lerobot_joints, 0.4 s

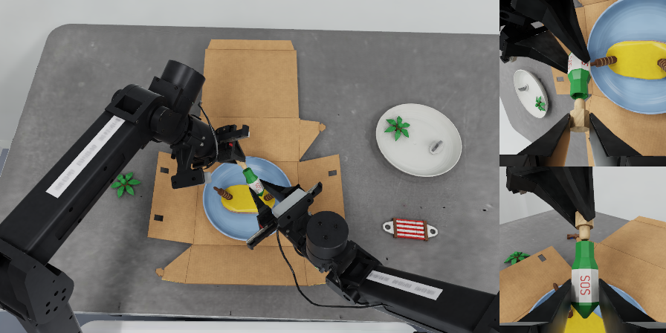R joints 47 82 27 45 6 0, 301 -21 151, 75 63 -20, 64 -77 0, 22. L joints -28 106 102 -61 32 152, 341 17 199, 4 -63 -77, 13 77 -62, 16. Camera -1 -2 848, 45 0 -89, 0 -100 0
{"right_j1.pos": 46.9, "right_j2.pos": 82.3, "right_j3.pos": 26.8, "right_j4.pos": 45.0, "right_j5.pos": 6.3, "right_j6.pos": 0.1, "right_grip.pos": 25, "left_j1.pos": -27.5, "left_j2.pos": 106.5, "left_j3.pos": 102.2, "left_j4.pos": -61.4, "left_j5.pos": 32.2, "left_j6.pos": 152.0, "left_grip.pos": 18}

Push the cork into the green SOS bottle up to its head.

{"right_j1.pos": 46.9, "right_j2.pos": 82.3, "right_j3.pos": 26.8, "right_j4.pos": 45.0, "right_j5.pos": 6.3, "right_j6.pos": 0.1, "right_grip.pos": 0, "left_j1.pos": -29.1, "left_j2.pos": 105.2, "left_j3.pos": 98.4, "left_j4.pos": -58.1, "left_j5.pos": 31.7, "left_j6.pos": 150.5, "left_grip.pos": 0}
